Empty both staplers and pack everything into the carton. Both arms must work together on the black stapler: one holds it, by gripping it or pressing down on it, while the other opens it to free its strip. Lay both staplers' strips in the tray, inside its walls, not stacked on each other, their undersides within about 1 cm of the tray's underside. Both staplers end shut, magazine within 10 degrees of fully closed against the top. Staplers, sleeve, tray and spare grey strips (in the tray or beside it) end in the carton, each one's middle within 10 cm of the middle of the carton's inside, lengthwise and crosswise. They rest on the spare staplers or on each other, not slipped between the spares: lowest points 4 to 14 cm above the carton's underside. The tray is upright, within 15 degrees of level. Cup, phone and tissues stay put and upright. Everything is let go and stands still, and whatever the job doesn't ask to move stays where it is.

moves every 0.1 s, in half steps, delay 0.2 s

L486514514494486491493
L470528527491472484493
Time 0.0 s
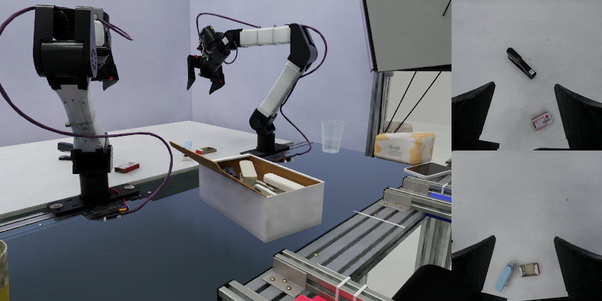C515 R471527592450559564585521548095 L392520515446540574579495561094

L446550548486446476486
L429556559487428473486
L413568557489412479486
L404572550492406486492
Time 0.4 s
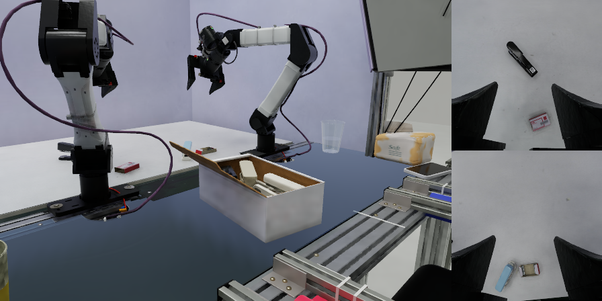C515 R471527592450559564585521548095 L389528521442551563572496570082

L404578539496406495500
L405582532497410503500
L421578524500426511500
L434570518502442514500
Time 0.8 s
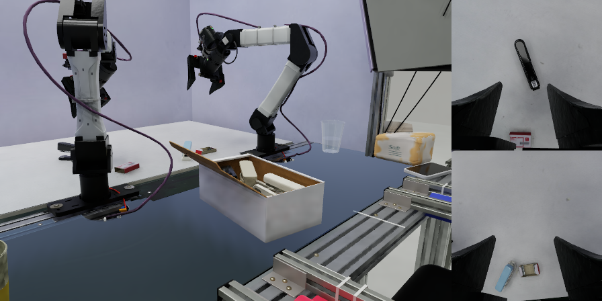C515 R471527592450559564585521548095 L378544532429563531540500592071

L454550510504462516500
L466530512508474514500
L470510512510482513500
L475502512509486511500
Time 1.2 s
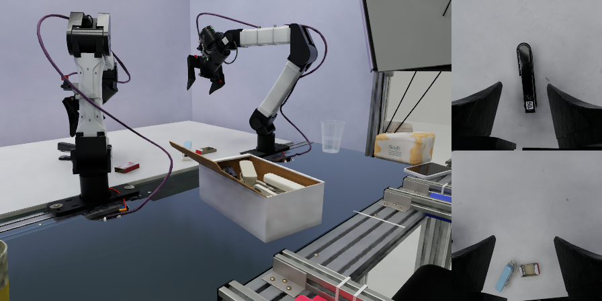C515 R471527592450559564585521548095 L372559535423563511517505598071

L478496509506488510500
L478492505506490510500
L480486504506492510500
L480482504506492510500
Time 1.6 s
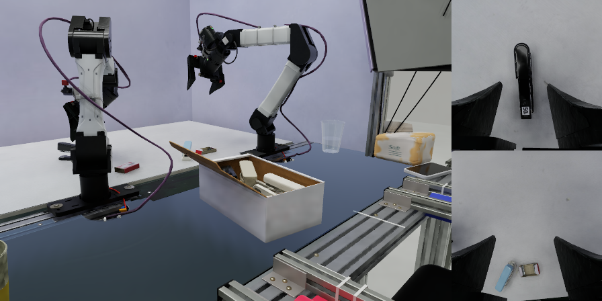C515 R471527592450559564585521548095 L371562537422562509514503599071

L480482499504492509500
L480484498502492510500
L480484498502492510500
L481484497502492510500
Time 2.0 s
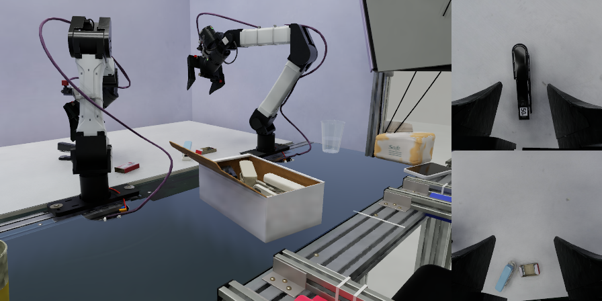C515 R471527592450559564585521548095 L371562537422562510514502599071

L481484497502492510500
L481484497502492510500
L481484497502492510500
L481484497502492510500
L482486499503492507500
L487488501502494506500
L492494501
L496498500
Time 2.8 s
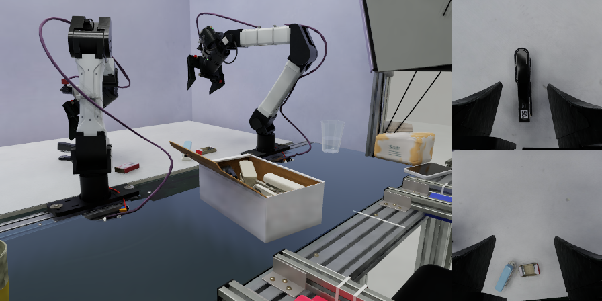C515 R471527592450559564585521548095 L369561537420559508512502599071

hold
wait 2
L476518495500496500500
L455536490500494500500
L451550490500494500500
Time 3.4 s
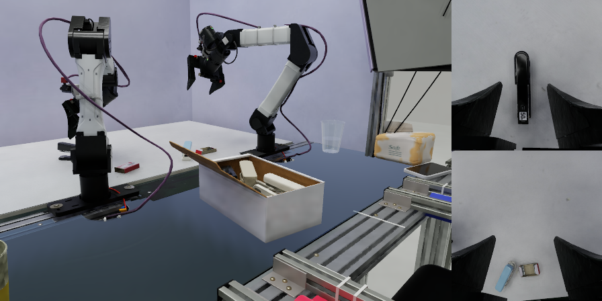C515 R471527592450559564585521548095 L368560537419558508511501599071

L462562492
L486566497
L502566504495506498500
L504548505497506497500
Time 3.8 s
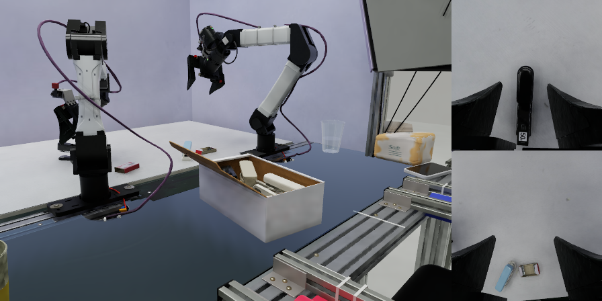C515 R471527592450559564585521548095 L361565536418557504505499600071

L504532500497504497500
L507520497497504497460
L509514494497506497460
L509514494497506497460
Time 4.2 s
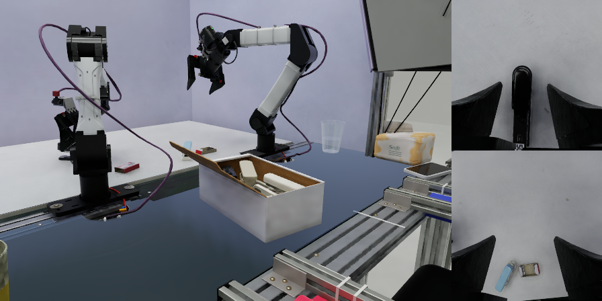C515 R471527592450559564585521548095 L360571537418557504505499600065

L509516494497506497467
L509514494496504495471
L508514493496504495471
L508514493497504497471
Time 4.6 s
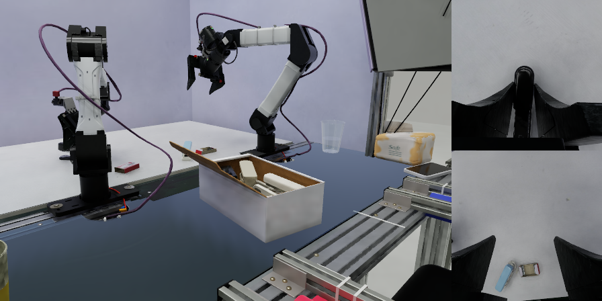C515 R471527592450559564585521548095 L360571537418557504505499600030

L509480494496504495490
L509444494496504495490
L523440497497508482490
L536440503502510469490
R472508496502488504468 L557470503507510449490
R442518491502478506468 L575498500510510433490
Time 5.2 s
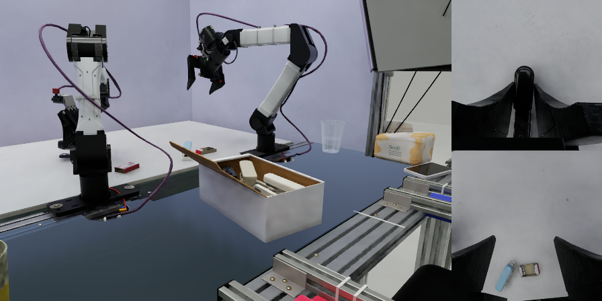C515 R471527592450559564585521548095 L360569537419558503505503600030

R401532480506460510477 L594516496510508423490
R369534471511448517500 L606524496509506416490
R355530457516438524500 L618516497510502414490
R353518452521434530500 L625510499511498411490
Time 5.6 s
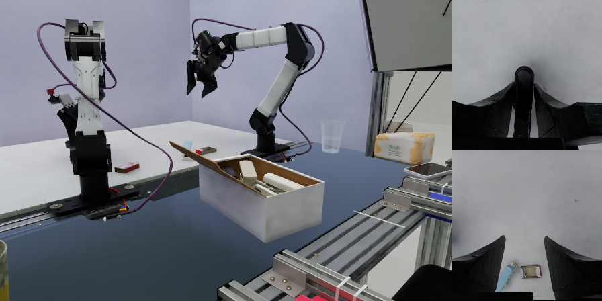C515 R465533590445560558581521555063 L368569537437578506508499600030

R360508443523432536500 L630504495510494407490
R368502435527432539500 L634498491506490405490
R381498425527432541500 L636486490504486403490
R391494417528432543500 L639474491503484402490
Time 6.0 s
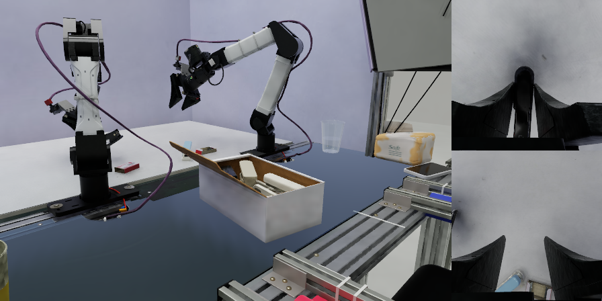C515 R449543584429556542562523575063 L379570537464593508505493600030

R407490409529432544500 L638456494501480402490
R418486404530432546500 L634440495500478400490
R434482397530432548500 L625432499499476403490
R446480395531434550500 L616426503500476405490
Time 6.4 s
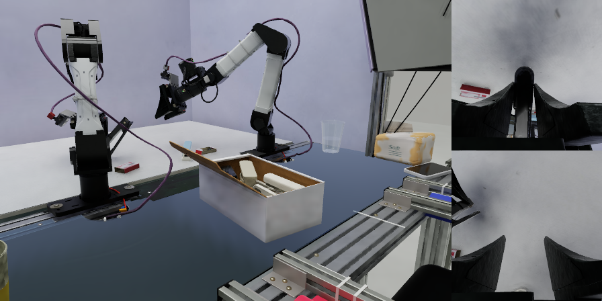C515 R435552571412543518529521593063 L394568536504600508492492599030

R461478395531436550500 L595446506499478418490
R474478398529440551500 L577466514500482431490
R482482419525452546500 L555490519500488448490
R486490439519462542500 L541506520501492461490
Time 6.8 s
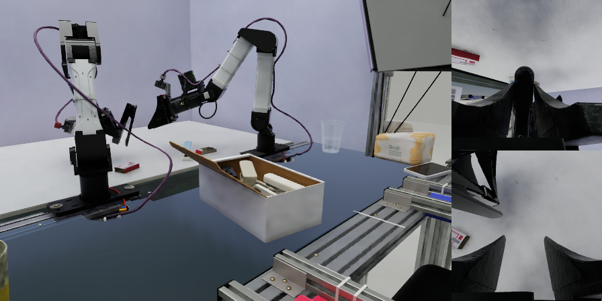C515 R429558556405531493497513599063 L405562538534594510479497598029

R487494462514476535500 L532504519503494471490
R486498477509486529500 L525496520507496475490
R490490485508490525500 L524484516509496479490
R489484489506494521500 L527478513509498479490
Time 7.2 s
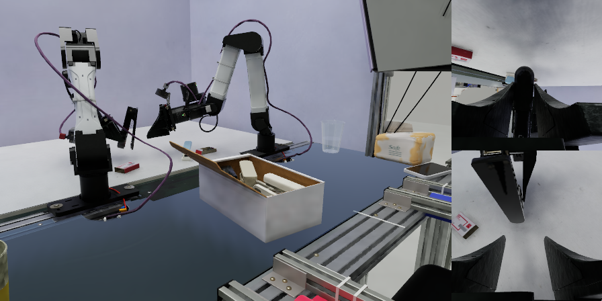C515 R429563548405522479480505598063 L407567539543590508476503597029

R491478493506494519500 L527476508509498479490
R493476492504496516500 L527476508506498478490
R494478491503496512500 L528476506506498478490
R495482493502496510500 L528474506506498478490
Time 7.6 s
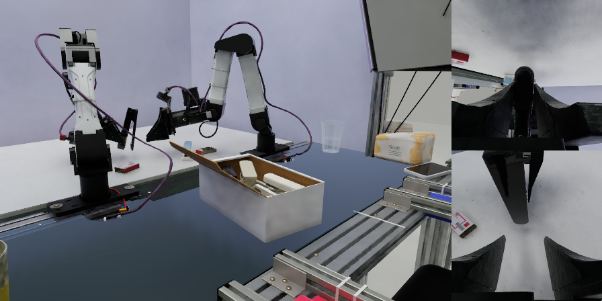C515 R428565547404518478478502597063 L407568540543590509475501597029

R495484493502496510500 L528474506506498478490
R495484493501496508500 L528474506506498478490
R497486493501496508500 L528474506506498478490
R497486493501496508500 L528474506506498478490
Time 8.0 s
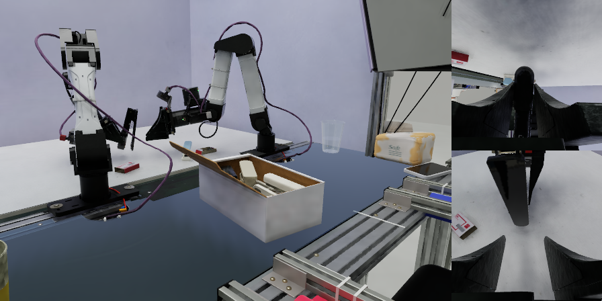C515 R428564547404516477477502597063 L407568540543590510475501597029

R497486493501496508500 L528474506506498478490
R497488493500496506500 L528476504504498479490
R498488494502496506500 L523478504503498481490
R498490494502496506500 L520482501503498486490
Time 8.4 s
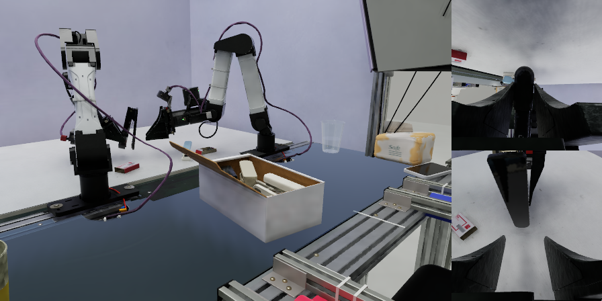C515 R428564547404515477477501597063 L408567541545589511475501597029

R498490494502498506500 L517486500502498488490
R498490494502498506500 L514486498502498488490
R498490494502498506500 L514488498500500489490
R496490495502498506500 L514488498501500491490
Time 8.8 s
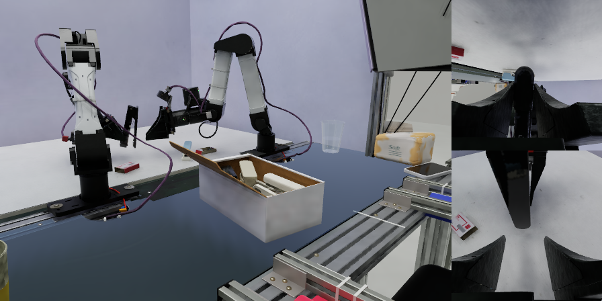C515 R428564547404515477477501597063 L409566541547587512475501597029

R496490495500498506500 L514488498501500491490
R496490495500498506500 L513488499501500491490
R497490497 L513488499501500491490
R497490497 L513488499501500491490
R497492497 L513488499501500491490
R498492496 L513488499501500491490
R498492496 L513488499501500491490
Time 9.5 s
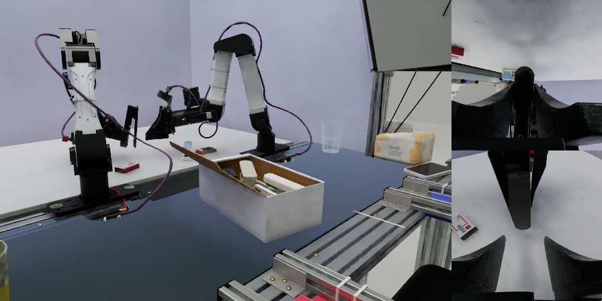C515 R428563547404514477477501597063 L409566541547587512475501597029

R498492496 L509490501501500493490
R497492497 L506494500
R497492497 L503496501
R497492497 L503496501
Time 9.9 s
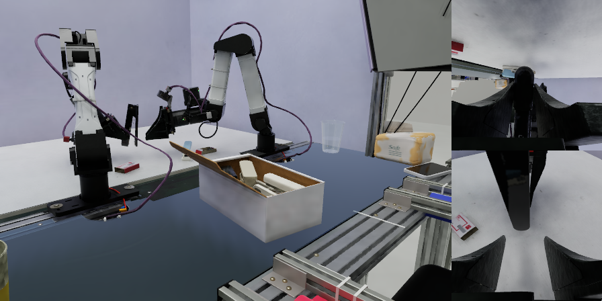C515 R428563547404514477477501597063 L410565541550586512474502597029

R498494496
R498494496
R489496489
R479496485
R466496479
R451490481
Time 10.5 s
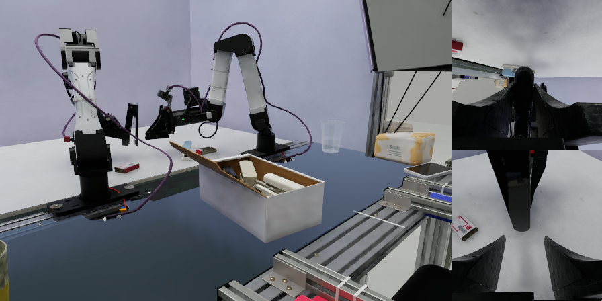C515 R428563547404514477477500597063 L410565541551585512474502597029

R442484489500502506500
R442486496500504504500
R454492499501506502500
R462496502
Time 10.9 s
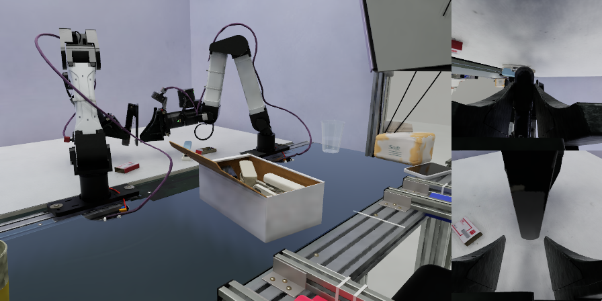C515 R424564542405514473473500596063 L410565541551585512474502597029

R474496504
R479496506
R483494507500504500460
R483492505499504503460
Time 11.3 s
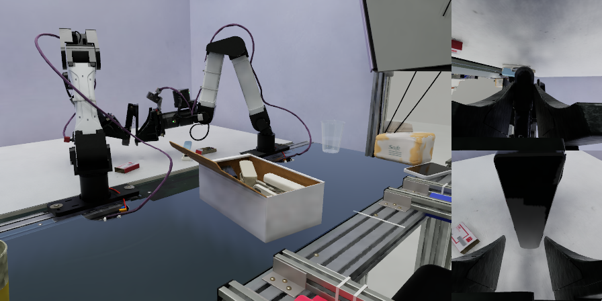C515 R420564541405514474473500596063 L410565541551585512474502597029

R483492505499504503460
R485490500499500503470 L498500505
R485490500499500503470 L498500505
R485490500499500503470 L498500505
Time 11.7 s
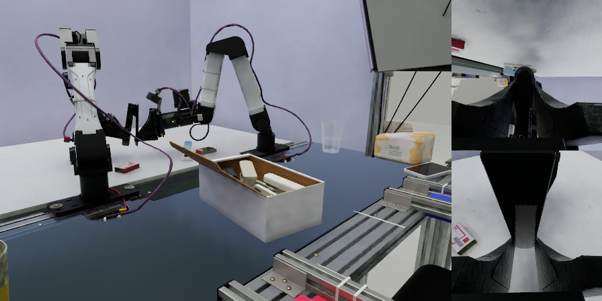C515 R419564542404514476475500597031 L411565540552585511475503597029

R485498500500500500490 L483502500500500515490
R485504500 L469506498497500529490
R483510500500500496490 L455506495493500542490
R483512500 L444504490489500552490
R482510499502500495490 L440498490489500558490
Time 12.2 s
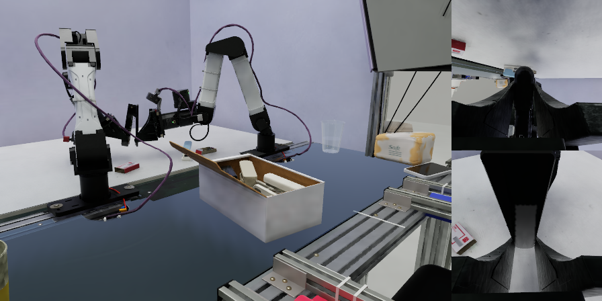C515 R419565542404515476475500597031 L409565540549587510475503597029

R484508498 L436492487488498561490
R484508498503500497490 L438488484489498563490
R483508496 L438486484487498564490
R483510496503500497490 L440484486487498564490
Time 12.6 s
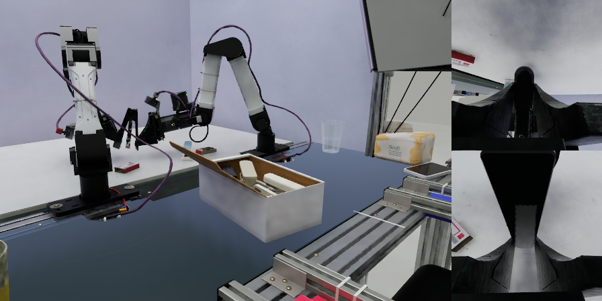C515 R419569543405519476476500597031 L403567539531595505475503597029

R481510497501500497490 L440482486487500564490
R477504496506500483490 L434484481488500557490
R474500493508498473490 L427486480491500547490
R471496492512498461490 L422488478492500540490
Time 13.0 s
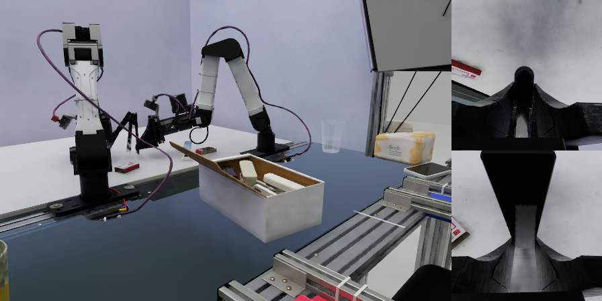C515 R419572543405523477476501597031 L397567538509600499474503597029

R474488493514500455490 L423486480497500534490
R476482495515500453490 L423486480496500532490
R480480498515502451490 L426486483498502531490
R483478500516502450490 L427488485498502531490
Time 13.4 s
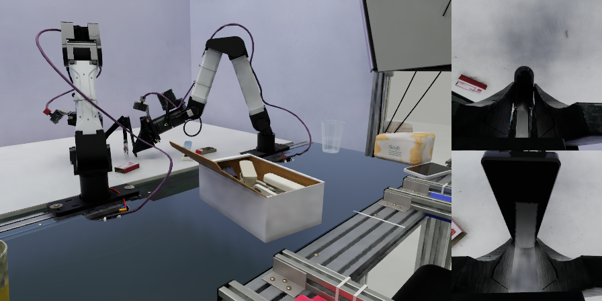C515 R417575541412541476474501597031 L388567535495600495474504596029

R486478502517504452490 L430490487497502529490
R491478504514504466490 L449490493499502524490
R493482505510504481490 L466490497499502520490
R496488506507504491490 L478492500499500518490
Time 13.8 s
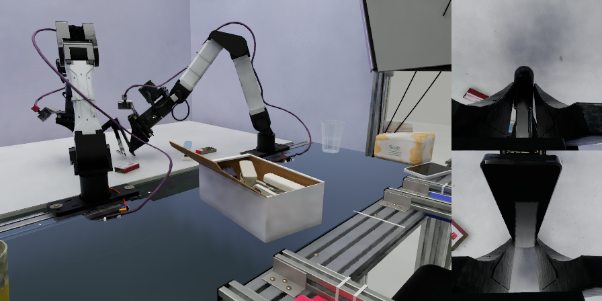C515 R414574540425562478473502596031 L379567532487599493474503596029

R493490505505502496490 L480492499500500515490
R496482506501504513490 L504492505503500501490
R500476506496504528490 L529490512507500484490
R503470507492504540490 L552490517511500469490
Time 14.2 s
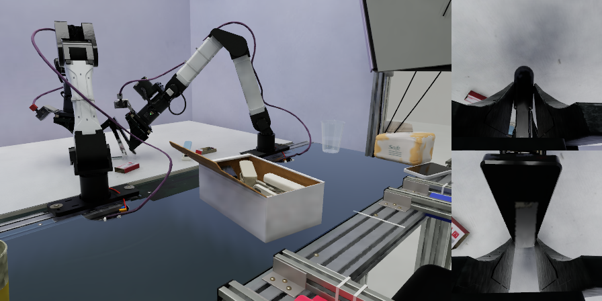C515 R414573540429567479473501596031 L378567531486599493474503597029

R507462508490502545490 L568490524514498460490
R507462506490500545490 L575494526515498453490
R503464503490498543490 L579500524514498449490
R504466500491498541490 L583504524514498445490
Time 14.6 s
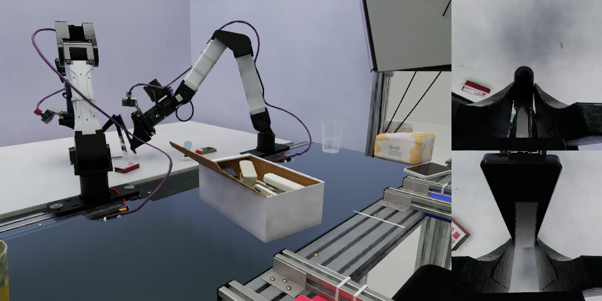C515 R416571541418554479476500597031 L385566534499600498475501597029

R504466500490498539490 L592508523513498441490
R505466496489496537490 L593506521513498441490
R504470494490494534490 L587506517510496444490
R502476495491494530490 L575508515508496451490
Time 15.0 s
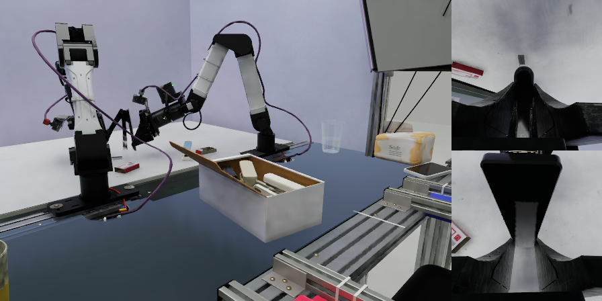C515 R416569542410538479477499597031 L393565537519598505476499597029

R500482496493496520490 L555510512505496465490
R500486496493496516490 L548510511503498471490
R500488496495496513490 L541508511503498475490
R500490496495496513490 L541510509503496475490
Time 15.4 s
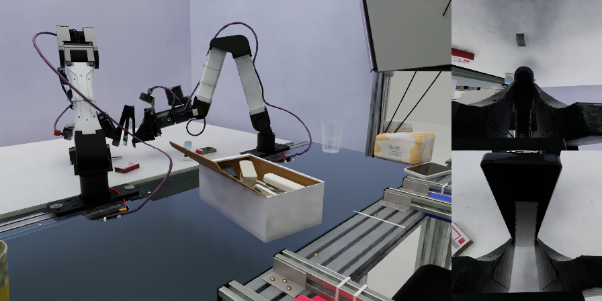C515 R417566542405523478477498597031 L404565539541591510476500597029

R502494495494496511490 L535512507502496478490
R505494496493496509490 L535512507502496478490
R503494497493496509490 L533510508500496478490
R505494496493496509490 L533512508500496478490
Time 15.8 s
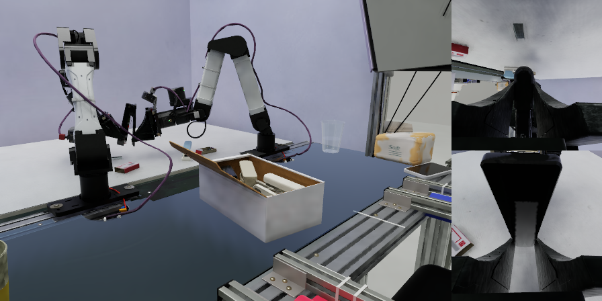C515 R417564542404518477477498597031 L407564540548587512476500597029

R505498496494496507490 L531512507501496480490
R505498496493496505490 L526512505500496483490
R502494495495496504490 L521508504500496485490
R500490494495496504490 L519506505498496486490
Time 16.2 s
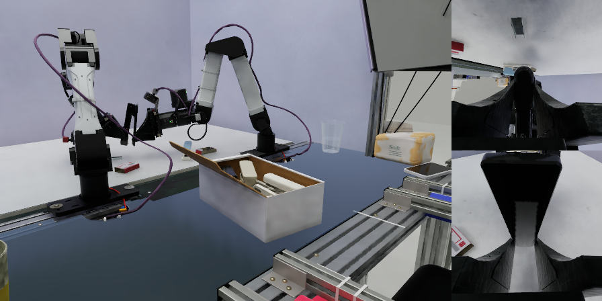C515 R417564542404515477477498597031 L409564541552584513476500597029

R500492494495496504490 L519506505498496486490
R498492494495496504490 L519506505498496486490
R498492494495496504490 L519506505499496487490
R498490494495496504490 L519506505499496487490
R498490494495496504490 L519506505499496487490
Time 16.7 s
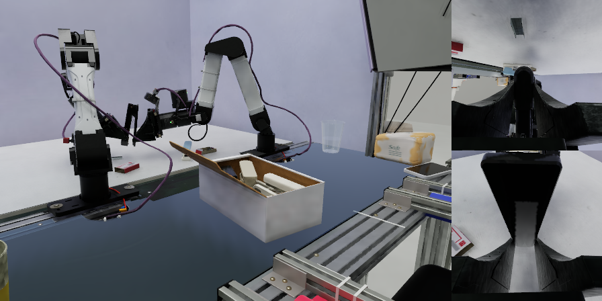C515 R418565542404514477477498597031 L410565541553584513476500597029

R498490494495496504490 L519506505499496487490
R500490494495496504490 L517506506499496487490
R498490494495496504490 L517506506499496487490
R498490494497496503490 L517504504499496487490
R498490494497496503490 L517504504500496489490
R498490494497496503490 L516504502498496490490
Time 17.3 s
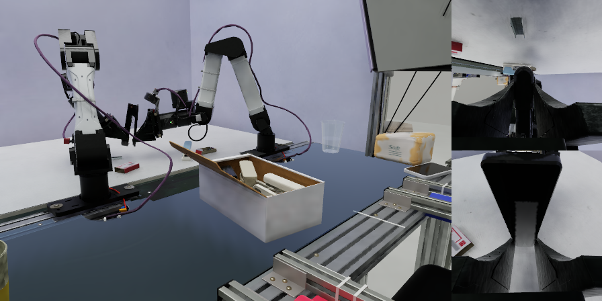C515 R418565542404514477477499597031 L410565541554583513476500597029

R498490494497496503490 L516504502498496490490
R498490494497496503490 L516504502498496490490
R498490494497496503490 L514504503498496490490
R498490494497496503490 L514504503498496490490
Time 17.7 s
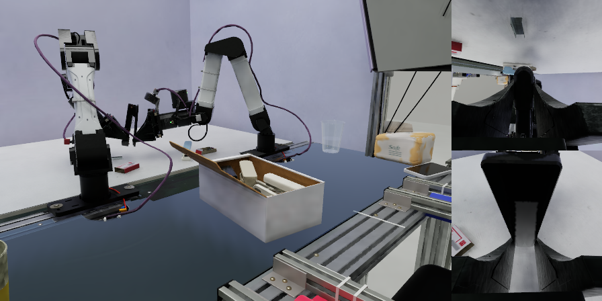C515 R418565542404514477477499597031 L410565541554583513476500597029

R498490494497496503490 L514504503498496490490
R498490494 L514504503499496492490
R498492494 L514504503499496492490
R498492494 L513504501499496492490
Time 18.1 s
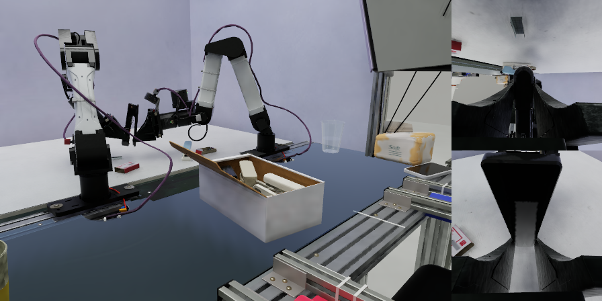C515 R418565542404514477476499597031 L410565541554583513475500597029

R497492497 L512504502499498492490
R497492497 L512504502500498494490
R497492499 L512504502500498494490
R497492499500500504525 L512504502500498494490
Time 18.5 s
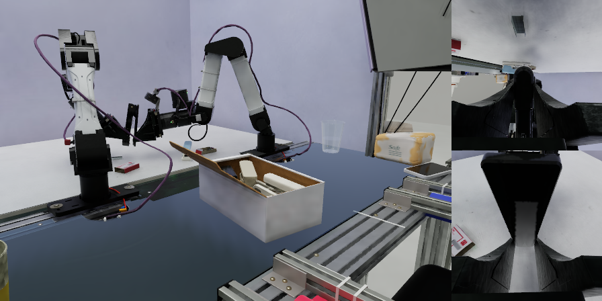C515 R418565542404514476476500597031 L411565541555582513475501597029

R497492499500500504525 L512504502500498494490
R497492497500500504523 L512504502500498494490
R497498503 L509508496
R499504507 L508512493
R497506510501506497500 L507512491
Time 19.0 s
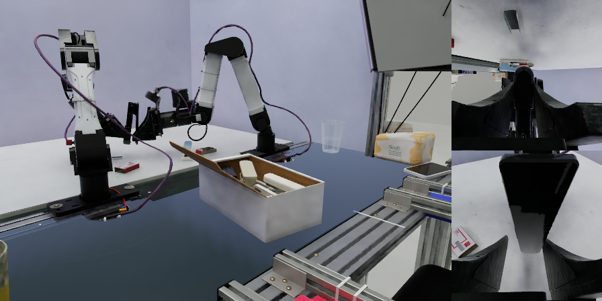C515 R418563541404511474474500596055 L411564542557581516474499597029

R497506510501506497500 L505512491
R512502513501506497500 L505512491
R526496517501506497500 L505512491
R552484522501506497500 L478496488490502517490
R571470527501506497500 L448482484486502534490
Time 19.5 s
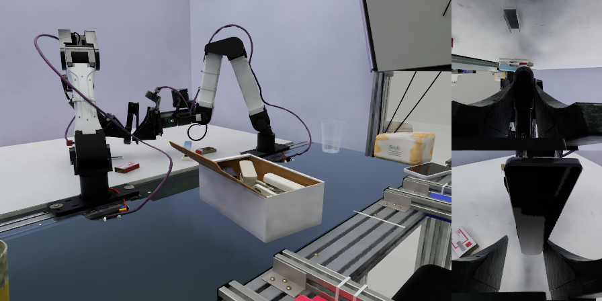C515 R418563541404511473473500596055 L411564542557580516474499596029

R572462529 L419452470485506558490
R563468528 L398430455482512578490
R539492521500506496500 L434420428488530581490
R524512516501506491500 L474406409495550578490
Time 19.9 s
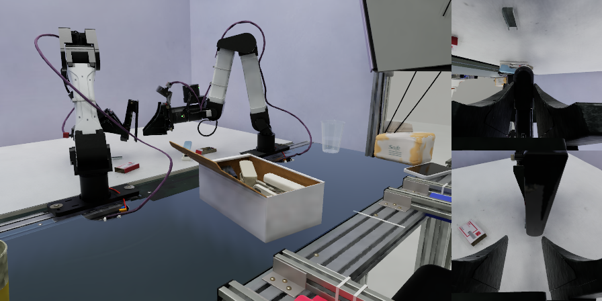C515 R428557543404509473473499596055 L407561543548587513475499597029

R512522513500506489500 L518404396505570569490
R508520514501506491500 L546410395507586564490
R506518515501508491500 L552428390507592560490
R507516517501508491500 L542442390504592559490
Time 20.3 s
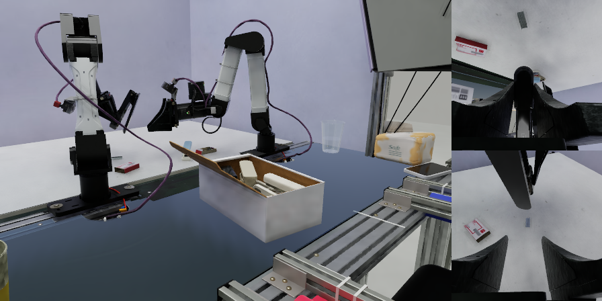C515 R431555543404508472472499596055 L406547535521597510497490599029

R483524518502510484511 L531454397506590556490
R464532519504510477511 L528456404509590555490
R432538519505510465508 L530464414512590551490
R410544517507510458500 L532468424514592550490
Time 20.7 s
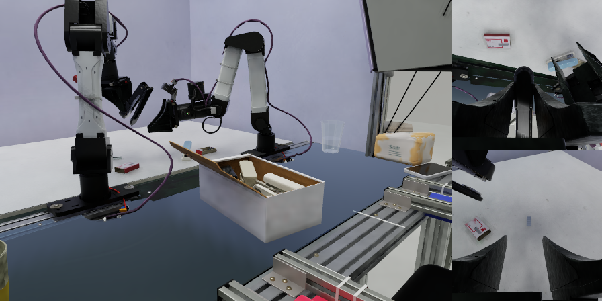C515 R431556543405511471471500596061 L419537521506599512542487590029

R411558515511512448500 L536476436516592545490
R424570509513512441500 L539480447519592542490
R442574506516510438500 L548488459523592536490
R454570508519510436500 L554490469528592532490
